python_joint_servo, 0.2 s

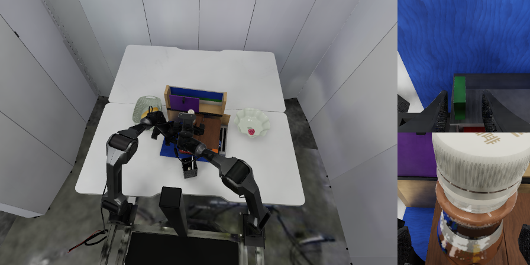R joints 54 119 -97 -55 52 82, 413 31 203, 79 0 -61, 0 -100 1, 97. L joints -17 120 -86 -28 56 -89, 389 108 70, -1 -41 -91, 100 -4 1, 30. Camera -158 -44 1065, 52 3 -85, 9 -100 3
right.servo_j([0.945, 2.078, -1.688, -0.956, 0.908, 1.427])
right.gripper.move(0.097)
left.servo_j([-0.303, 2.095, -1.499, -0.487, 0.969, -1.546])
left.gripper.move(0.030)

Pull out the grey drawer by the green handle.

right.servo_j([0.934, 2.085, -1.684, -0.962, 0.895, 1.446])
right.gripper.move(0.094)
left.servo_j([-0.306, 2.094, -1.471, -0.506, 0.949, -1.526])
left.gripper.move(0.026)
